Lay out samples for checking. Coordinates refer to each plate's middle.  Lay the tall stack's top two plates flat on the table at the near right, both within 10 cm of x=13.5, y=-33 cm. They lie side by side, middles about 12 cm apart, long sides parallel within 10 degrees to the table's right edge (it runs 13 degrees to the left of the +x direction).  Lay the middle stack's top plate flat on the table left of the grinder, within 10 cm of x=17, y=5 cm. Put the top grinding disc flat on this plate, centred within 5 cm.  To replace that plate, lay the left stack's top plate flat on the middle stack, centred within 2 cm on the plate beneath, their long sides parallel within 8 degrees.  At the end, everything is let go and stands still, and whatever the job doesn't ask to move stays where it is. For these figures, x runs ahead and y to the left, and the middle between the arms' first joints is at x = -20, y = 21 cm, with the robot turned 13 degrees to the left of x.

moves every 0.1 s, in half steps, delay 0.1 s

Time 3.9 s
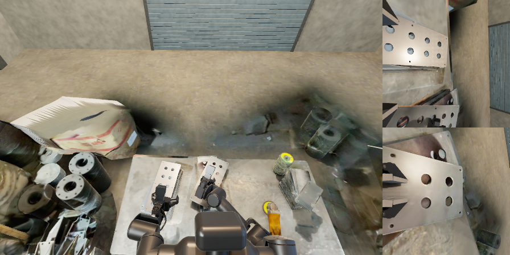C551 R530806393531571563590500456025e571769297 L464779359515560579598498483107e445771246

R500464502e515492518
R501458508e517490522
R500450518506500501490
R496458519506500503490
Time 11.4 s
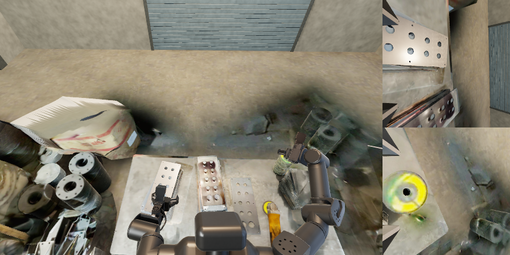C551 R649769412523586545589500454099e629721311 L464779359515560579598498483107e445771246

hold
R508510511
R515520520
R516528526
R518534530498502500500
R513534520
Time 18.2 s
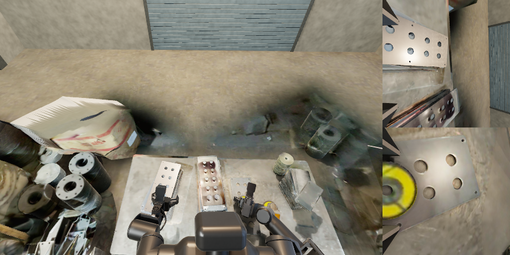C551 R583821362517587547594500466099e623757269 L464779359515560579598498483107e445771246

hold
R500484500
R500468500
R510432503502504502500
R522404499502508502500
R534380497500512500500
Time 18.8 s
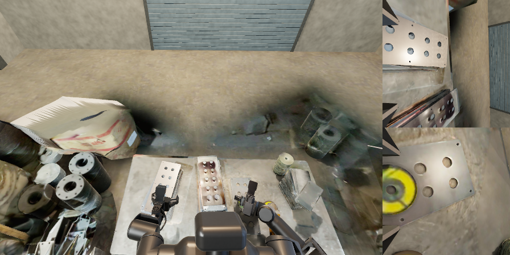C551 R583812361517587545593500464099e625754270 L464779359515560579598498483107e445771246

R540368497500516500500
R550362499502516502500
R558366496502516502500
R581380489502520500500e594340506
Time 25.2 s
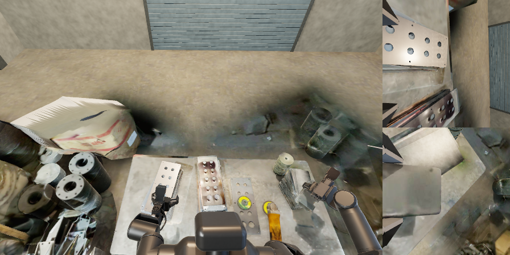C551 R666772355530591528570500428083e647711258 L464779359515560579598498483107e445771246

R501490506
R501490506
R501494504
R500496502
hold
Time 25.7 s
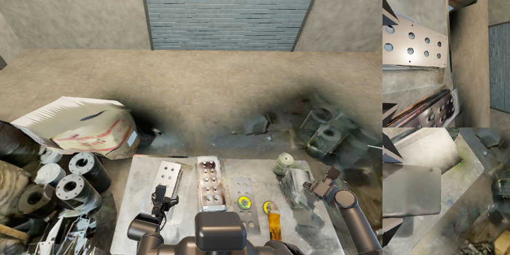C551 R666771355530591529570500428083e647711258 L464779359515560579598498483107e445771246

hold
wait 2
R506500487500496500490
R514500472500492500490
R529500442500484500490
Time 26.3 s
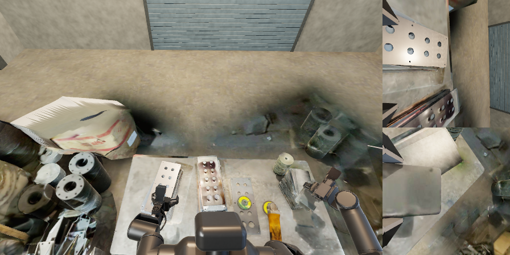C551 R667771354529591530571500430083e647712256 L464779359515560579598498483107e445771246

R540500420500478500490
R555502398500476500490
R560500387500472500490
R559516385500468500490
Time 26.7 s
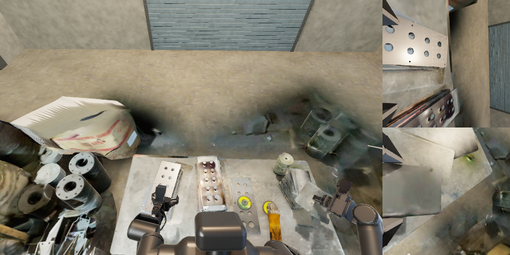C551 R677772333522591535585499448083e643718244 L464779359515560579598498483107e445771246

R552532394502464502490
R537572412502458502490e475456417
R533610413498448500490e480436422
R520644421492446499490e489448451
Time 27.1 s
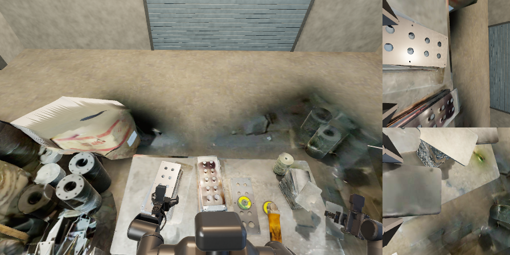C551 R686780322515589544594501465083e639719235 L464779359515560579598498483107e445771246

R500662437488446502490e500474486
R490644455486466504490
R494608485494476501490
R495586495498484500490
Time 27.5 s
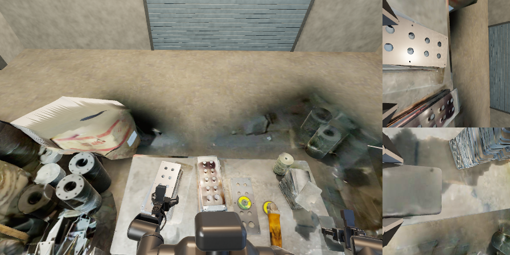C551 R686804315503590543600500493083e639716232 L464779359515560579598498483107e445771246

R499580490496494501490
R499562494
R499550496
R500534498
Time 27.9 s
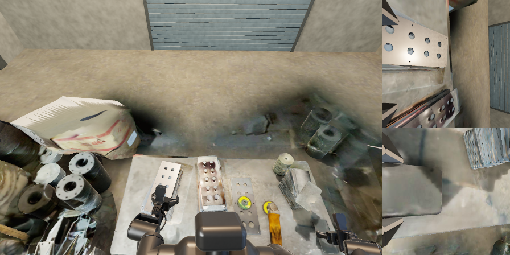C551 R686818314501591542600500498083e640720237 L464779359515560579598498483107e445771246

R499524496
R502512498
R502506498
hold
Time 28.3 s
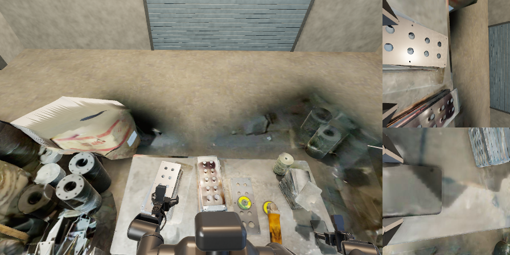C551 R686822314501591542600500498083e640722239 L464779359515560579598498483107e445771246

hold
R499502496
R499502496
R499502496
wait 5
R500504500
R500506500
R500508498
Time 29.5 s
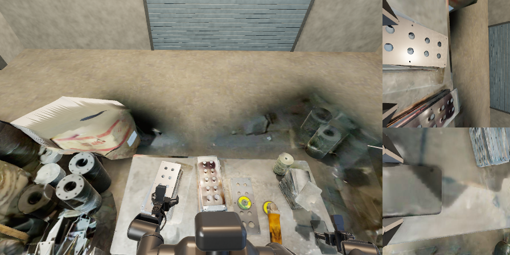C551 R686822315501591542600500498083e641722239 L464779359515560579598498483107e445771246

R499512496
R499514494
R500500500500500500490
R500500500
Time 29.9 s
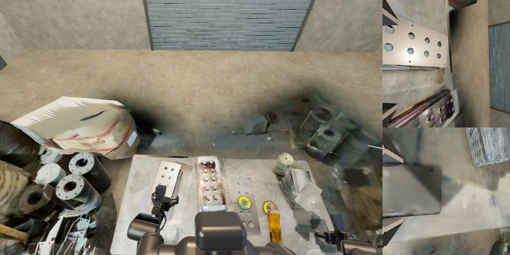C551 R686823316501590543600500498083e641722240 L464779359515560579598498483107e445771246

hold
hold
hold
hold
R500502498500500500516
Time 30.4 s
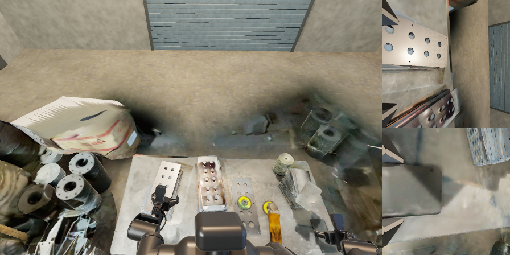C551 R686823316501590543600500498083e641722240 L464779359515560579598498483107e445771246

R500502498500500500516
R500500498500500500513
hold
hold
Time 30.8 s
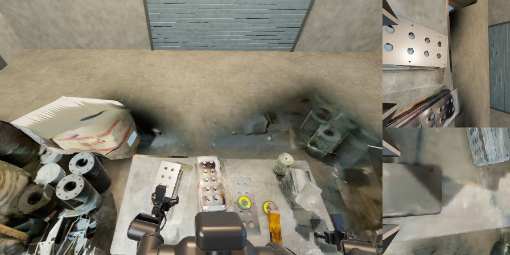C551 R686823316501590543600500498098e641722240 L464779359515560579598498483107e445771246

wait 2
R500486500
R500472502
R500442502500508500500
R498418502500514500500
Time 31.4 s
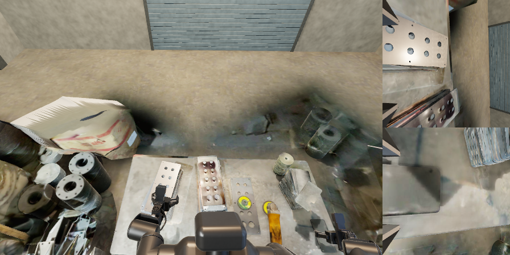C551 R686818316501591542600500497098e640720238 L464779359515560579598498483107e445771246

R499388506502522500500
R497372506502528500500
R492364515502532498500
R487364522502534498500
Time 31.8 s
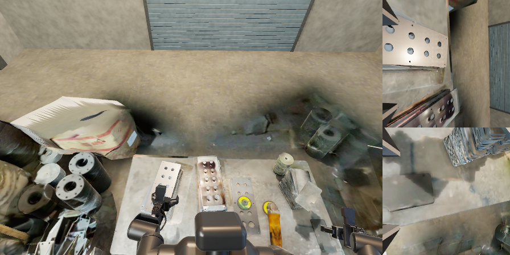C551 R685794316510591539597500475098e639718233 L464779359515560579598498483107e445771246

R470372544504536499500
R456382560506538499500
R432404580506538499500
R416416594504544499500e525470533
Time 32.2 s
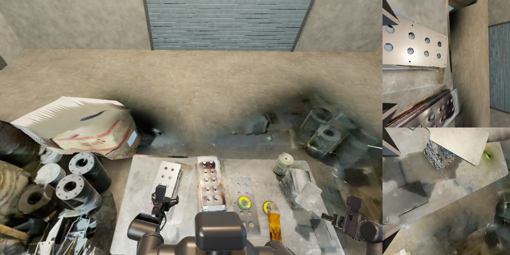C551 R678774324520590538588500453098e639721236 L464779359515560579598498483107e445771246

R402444594500544500500e527456533
R394472583492542503500e525458539
R405500559491532505500e522470541
R431510543494514503500
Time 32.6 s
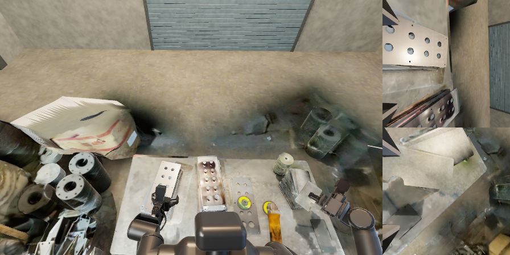C551 R664766340529590533574501433098e643717242 L464779359515560579598498483107e445771246

R461508527496508501500
R472504520498504500500
R487502508
R494500503
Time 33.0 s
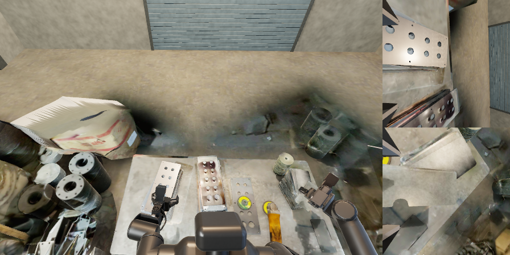C551 R656767345530590530569500428098e645715247 L464779359515560579598498483107e445771246

hold
hold
R506506511
R513512520
R528522531
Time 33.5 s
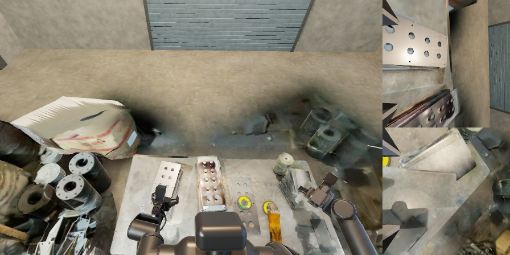C551 R657768347530591530570501428098e646714249 L464779359515560579598498483107e445771246

R538528539500504500500
R535532536
R528534531
R518534516
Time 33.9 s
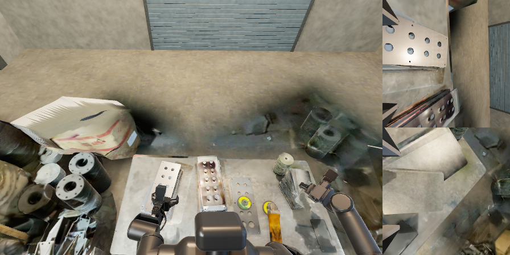C551 R663773354530590530569501427098e647711255 L464779359515560579598498483107e445771246

R509534505
R504528499
R502518498
R502508498
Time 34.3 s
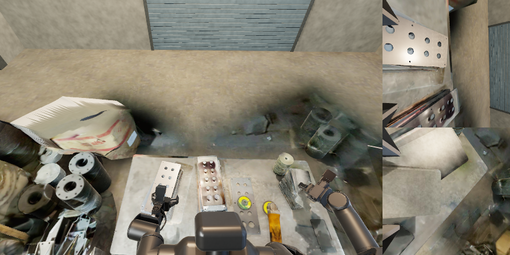C551 R665778356530590530569501427098e648710258 L464779359515560579598498483107e445771246

R500504500
R500502500
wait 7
R500502500500500500471
R500500500500500500471
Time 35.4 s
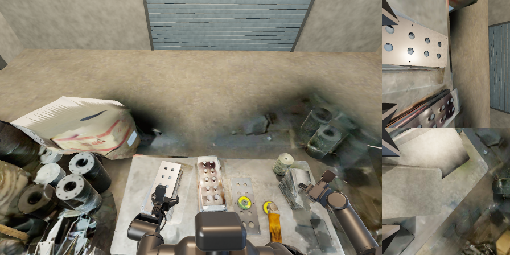C551 R665779356531591530569501427091e648709259 L464779359515560579598498483107e445771246

R500500500500500500478
R500500500500500500487
R500500500500500500487
R500500500500500500487
R500494500
R500488500
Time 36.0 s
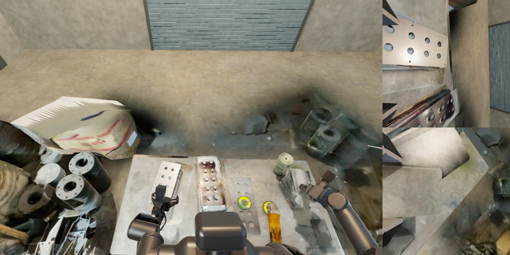C551 R665779356531591529568500427083e648709259 L464779359515560579598498483107e445771246

R500476502
R503462506
R503460508
R503466508
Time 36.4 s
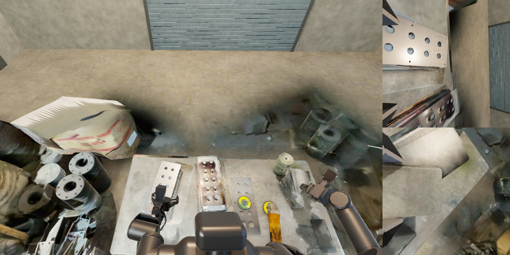C551 R665776355530591528569499427083e648709258 L464779359515560579598498483107e445771246

R501480506
R501486506
R501492504
R501492506
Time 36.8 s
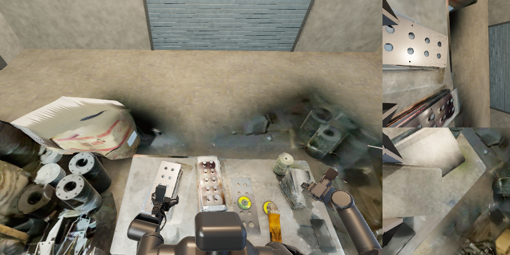C551 R665773355531591528568500427083e648709258 L464779359515560579598498483107e445771246

R499492506
R499492506
R499492504
R500496502
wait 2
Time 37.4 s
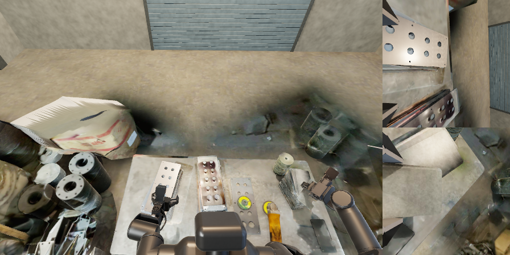C551 R665773356531591529568500427083e647710257 L464779359515560579598498483107e445771246

hold
R496500484500496500490
R494500467500490500490
R487500431500480500490
R481498406500474500490
R476508382500468500490
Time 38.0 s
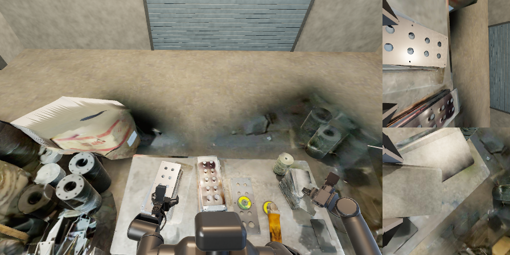C551 R663772346527591532576500435083e645715248 L464779359515560579598498483107e445771246

R475512372500460500490
R478552384500456500490
R483584405500452500490
R480608444500456502490
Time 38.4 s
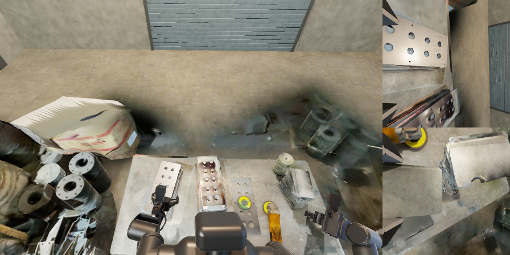C551 R659780322517590539592499461083e635724229 L464779359515560579598498483107e445771246

R484628468500454502490e480472454
R483642476496454503490e503454473
R478642471492458503490e514464498
R485616476492476503490
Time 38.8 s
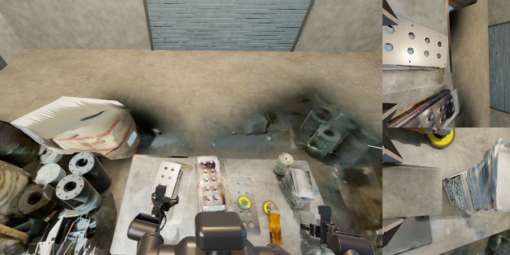C551 R658802319505589545599500489083e630725223 L464779359515560579598498483107e445771246

R494590485494490501490
R495570493
R496556497
R498538498
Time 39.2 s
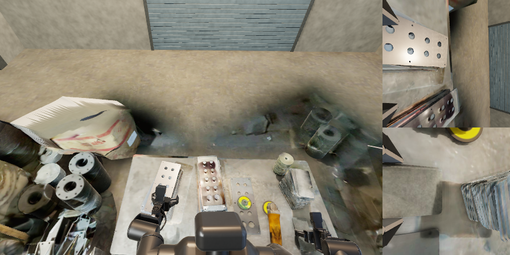C551 R657820317501590543600500497083e632726226 L464779359515560579598498483107e445771246

R498526498
R498514500
R498506498
hold
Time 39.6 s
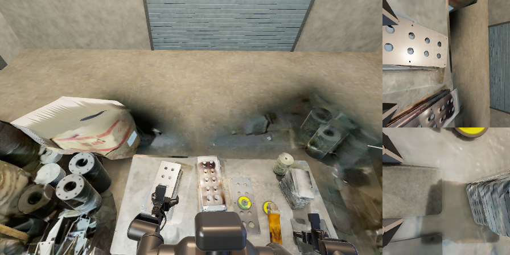C551 R656823317501590543600501497083e632727227 L464779359515560579598498483107e445771246

hold
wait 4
R500502498500500500516
R500502498500500500516
R500502498500500500513
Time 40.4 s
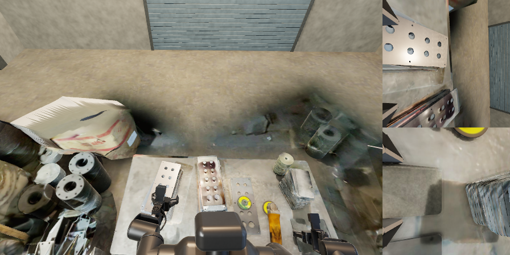C551 R656823317501590543600500497089e632727227 L464779359515560579598498483107e445771246

R499502496
hold
hold
hold
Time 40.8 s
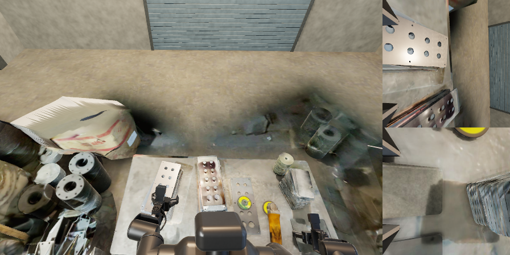C551 R656823316501590543600500497098e632727227 L464779359515560579598498483107e445771246

R500488500
R500476500
R500446498
R499424494
R500412488
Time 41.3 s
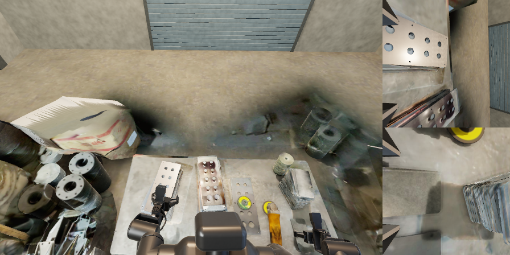C551 R656816316501591542600501497098e632724224 L464779359515560579598498483107e445771246

R497412480
R497426478500500498509
R500440482500500498509
R500460488500500500507
